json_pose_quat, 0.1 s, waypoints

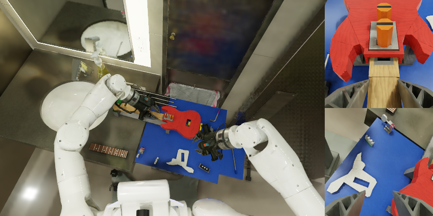R 285 -198 221, 12 51 -85, 93 25 28, 28. L 498 -34 74, -22 -67 -71, -95 30 0, 35. Camera 40 -39 1083, 44 -2 -90, -2 -100 1
{"right": {"position": [0.285, -0.198, 0.221], "rotation": [0.104, -0.558, -0.785, -0.249], "gripper": 0.028}, "left": {"position": [0.498, -0.034, 0.074], "rotation": [0.310, 0.546, -0.745, 0.225], "gripper": 0.035}}

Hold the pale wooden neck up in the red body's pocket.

{"right": {"position": [0.286, -0.198, 0.221], "rotation": [0.108, -0.558, -0.783, -0.251], "gripper": 0.029}, "left": {"position": [0.495, -0.043, 0.073], "rotation": [0.309, 0.546, -0.746, 0.224], "gripper": 0.000}}
